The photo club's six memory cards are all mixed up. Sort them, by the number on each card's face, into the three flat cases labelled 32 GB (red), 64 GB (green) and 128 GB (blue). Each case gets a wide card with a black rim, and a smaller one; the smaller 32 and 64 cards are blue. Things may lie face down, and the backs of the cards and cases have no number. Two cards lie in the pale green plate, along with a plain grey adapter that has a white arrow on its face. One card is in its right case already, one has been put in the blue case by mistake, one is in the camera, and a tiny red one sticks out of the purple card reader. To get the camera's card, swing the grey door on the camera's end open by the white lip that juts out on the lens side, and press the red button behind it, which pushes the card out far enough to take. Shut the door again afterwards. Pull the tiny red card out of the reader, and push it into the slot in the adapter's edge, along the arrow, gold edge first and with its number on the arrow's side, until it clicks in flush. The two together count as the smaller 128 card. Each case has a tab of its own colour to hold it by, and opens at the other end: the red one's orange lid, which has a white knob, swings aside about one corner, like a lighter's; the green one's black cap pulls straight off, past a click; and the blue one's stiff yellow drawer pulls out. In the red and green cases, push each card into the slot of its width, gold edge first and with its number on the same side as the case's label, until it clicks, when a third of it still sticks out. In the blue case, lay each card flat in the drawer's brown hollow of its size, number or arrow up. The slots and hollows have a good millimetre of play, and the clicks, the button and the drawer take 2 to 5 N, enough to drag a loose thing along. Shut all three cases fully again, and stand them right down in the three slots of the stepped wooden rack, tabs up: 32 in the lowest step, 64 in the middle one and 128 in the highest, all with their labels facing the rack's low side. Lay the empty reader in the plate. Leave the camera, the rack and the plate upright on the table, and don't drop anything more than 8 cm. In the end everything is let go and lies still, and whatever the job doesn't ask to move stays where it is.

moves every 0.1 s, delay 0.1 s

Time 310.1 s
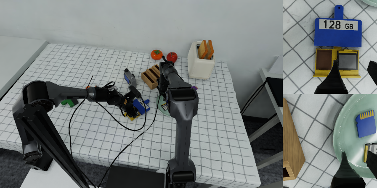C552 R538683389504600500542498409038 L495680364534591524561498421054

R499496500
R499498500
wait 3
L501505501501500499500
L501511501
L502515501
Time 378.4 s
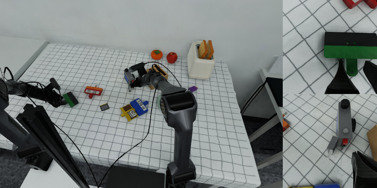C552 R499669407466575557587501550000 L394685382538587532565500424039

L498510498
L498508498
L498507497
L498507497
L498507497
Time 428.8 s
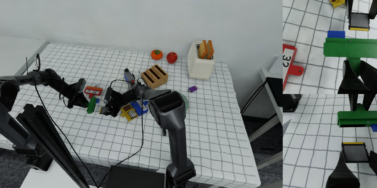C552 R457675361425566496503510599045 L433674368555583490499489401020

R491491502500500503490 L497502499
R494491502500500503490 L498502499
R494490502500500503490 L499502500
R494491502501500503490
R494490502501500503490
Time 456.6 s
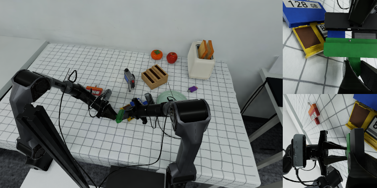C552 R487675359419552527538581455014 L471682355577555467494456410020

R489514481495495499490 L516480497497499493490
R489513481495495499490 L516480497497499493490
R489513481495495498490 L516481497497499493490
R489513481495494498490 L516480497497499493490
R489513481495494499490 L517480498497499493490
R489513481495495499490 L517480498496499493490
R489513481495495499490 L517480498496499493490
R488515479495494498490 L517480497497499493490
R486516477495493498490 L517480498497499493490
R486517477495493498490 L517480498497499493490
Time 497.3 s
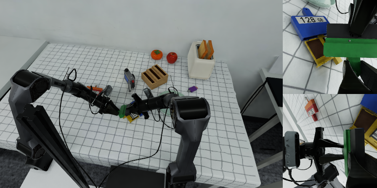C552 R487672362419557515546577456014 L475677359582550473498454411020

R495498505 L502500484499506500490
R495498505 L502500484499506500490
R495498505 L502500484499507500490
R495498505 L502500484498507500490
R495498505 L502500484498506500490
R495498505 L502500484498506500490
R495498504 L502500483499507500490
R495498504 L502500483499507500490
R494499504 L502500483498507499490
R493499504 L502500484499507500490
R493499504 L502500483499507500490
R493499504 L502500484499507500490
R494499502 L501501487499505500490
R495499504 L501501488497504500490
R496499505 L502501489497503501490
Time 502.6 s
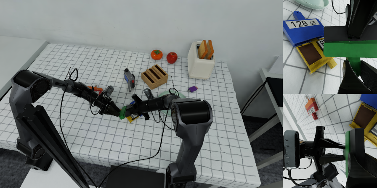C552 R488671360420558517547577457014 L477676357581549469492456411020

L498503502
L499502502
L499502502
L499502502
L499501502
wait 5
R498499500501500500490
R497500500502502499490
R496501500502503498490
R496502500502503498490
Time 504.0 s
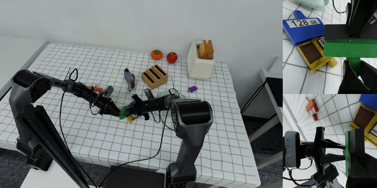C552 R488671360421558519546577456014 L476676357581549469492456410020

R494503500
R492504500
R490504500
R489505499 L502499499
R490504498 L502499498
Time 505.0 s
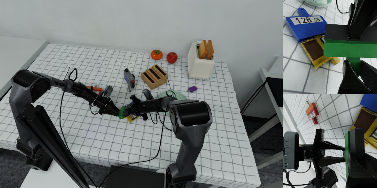C552 R486673361423559523547577458014 L475678358581551470494456410020

R493501497 L502498499
R495499498 L502498499
R496499499 L502498500
R496499499 L502497500
R496499499 L502497499
R496499499 L502498499
R496499499 L502498500
R496499499 L502497500
R498499499 L502497499
R501499500 L502498500
R501499500499500501522 L502498500
R501499500499500501522 L502498499
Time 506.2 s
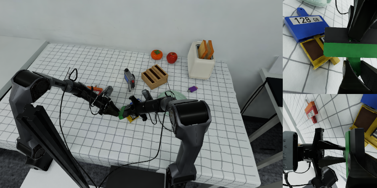C552 R485673359421558520546578457026 L476678358581551470495456410020

R501500500499500501518 L501498500
R506503506501502498500 L500496497
R508505508501503496500 L500496496
R509506508501504496500 L500496496
R508506508501503496500 L500496496
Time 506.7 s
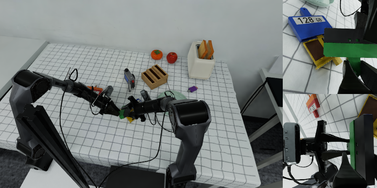C552 R484672358420557519545578457035 L476678359581551471496456410020

R520499508501502497500 L500497497
R531491508 L500498498
R533487507
R527484503502499499500
R516487501505497498500
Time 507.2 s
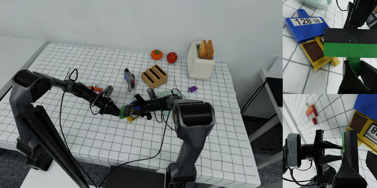C552 R494670361422559521546577456035 L476677358581550470494456411020

R509490501507496496500
R506495501509494492500 L489499502
R506497501512493489500 L479499503
R508501501515492485500 L480498503500498501490
R509503501516490482500 L484497503499497502490
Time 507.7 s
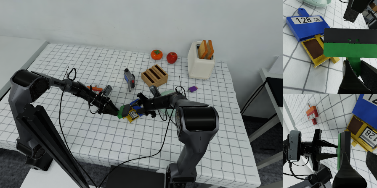C552 R497668361428565524558576469035 L472676359581550471495456410020

R510505501516489481500 L492496502498495506490
R512506501516489480500 L495495503496493509490
R513505503517489480500 L495495506495489514490
R513505504518489480500 L496495509495486517490
R513505504517489481500 L497495511495484519490
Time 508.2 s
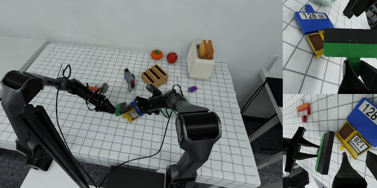C552 R501670362442576529578562494035 L470673360576560475511451414020

R513505503517488481500 L497495513494483519490
R514504503516488481500 L497496514494483520490
R514503504517488481500 L497497515495483520490
R513501506517488481500 L497498515495482520490
R512500506517488481500 L496498515496482520490
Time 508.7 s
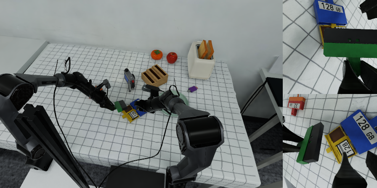C552 R504672363454581536589544516035 L469671363563575481537449422020

R511498507517488481500 L496499516496482520490
R511498507518487481500 L497499516496482520490
R510496508518487482500 L497500517497482519490
R509494508518487482500 L497502515496482519490
R507492509518487482500 L497505511496485516490
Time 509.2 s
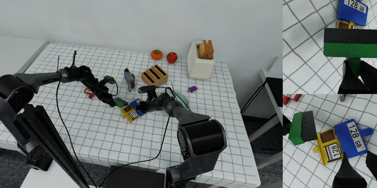C552 R507671365465581547591517538035 L468670367544589488566459437020

R506491509518487482500 L498507509496488513490
R504490509518486483500 L499506507498493508490
R503489508518486484500 L500504505500496504490
R501488508519486484500 L501503504
R499487508519486484500 L502502504
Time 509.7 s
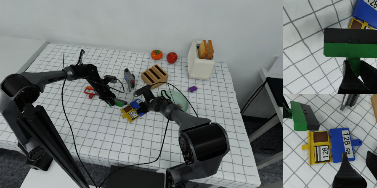C552 R508668368472576559583488555035 L466671368533593487576465446020

R497486507519485484500 L503502505
R496485507519485485500 L503501505
R493485505519484485500 L502501504
R491485504519484486500 L502501503
R489484503519484486500 L502501503
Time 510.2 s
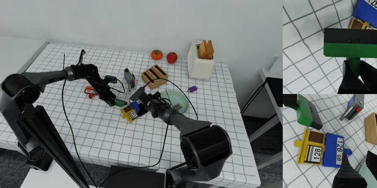C552 R506664370473567569565459565035 L467671368533593487577465446020

R488484502519484487500 L501500503
R486484500519483487500 L501500503
R484485498519483488500
R481486495518482488500
R480487494518482488500
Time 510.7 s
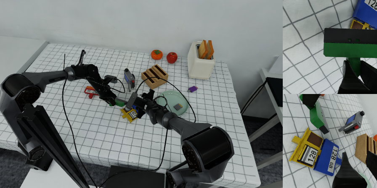C552 R500660369466555576538434565035 L467671369533593488577466446020

R479489491518481489500
R478491489518481489500
R476495485517480490500
R474498483516479490500
R476506482512481491500
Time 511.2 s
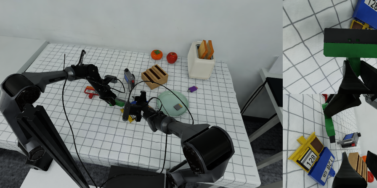C552 R492659363453545576510418556035 L467671369534593488577466446020

R479513483508483491500
R483515486505486493500
R486513494504491495500
R487510500503494498500
R489508503502496499500
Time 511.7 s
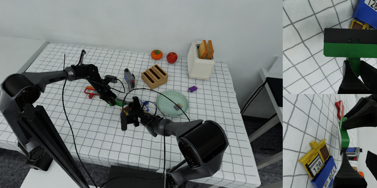C552 R486665360446547570495415552035 L467671369533593488577466446020

R491506505
R491503506
R492499506
R492498507
R492498508
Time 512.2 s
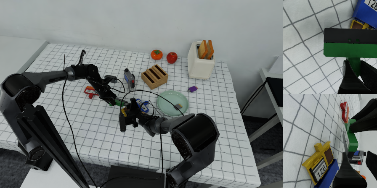C552 R484668361445548569493415553035 L467671369533593488577466446020

R493498508
R494497506
R496496504
R496495503
R497495503
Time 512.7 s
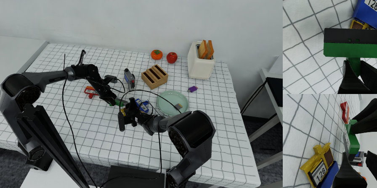C552 R483668362445547569493415553035 L467671369533593488577466446020

R497495503
R497496503
R498498502
hold
hold
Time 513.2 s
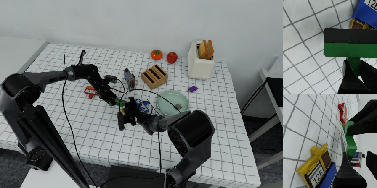C552 R483667363445545570494414551035 L467671369533593488577466446020

hold
R497503504499500501500
R494506507498500503500
R491507510498500505500
R491507510498500505500
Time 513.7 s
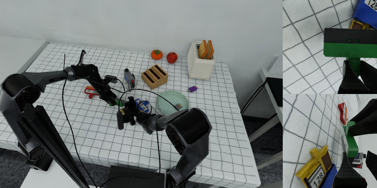C552 R480669365443545569497415553035 L467671369533593488577466446020

R493505508499499503500
R495504507
R496503507
R496503507
R496503507
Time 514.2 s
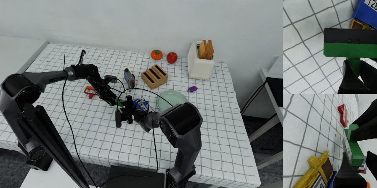C552 R478671367442544569498415553035 L467671369533593488577466446020

R496504507
R496504507
R497503505
R499501503
hold
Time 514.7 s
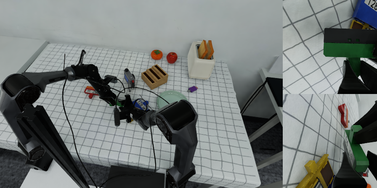C552 R476672370442544568498415553035 L467671369533593488577466446020

hold
hold
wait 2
R501500500500500500464
R501500500500500500464
R500500500500500500478
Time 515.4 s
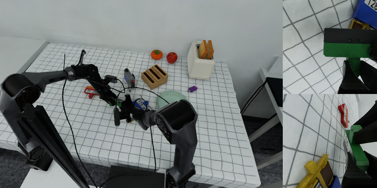C552 R476672370442544568498415553018 L467671369534593488577466446020

R500500500500500500482
R501500500500500500482
R500500500500500500482
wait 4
L500500500500500500518
L500500500500500500518
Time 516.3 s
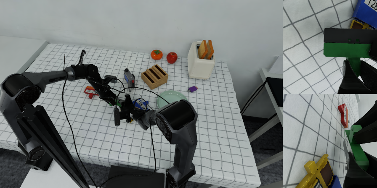C552 R476672370442544568498415553018 L467671369534593488577466446022

L500500500500500500515
hold
hold
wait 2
L495489501
L491478502
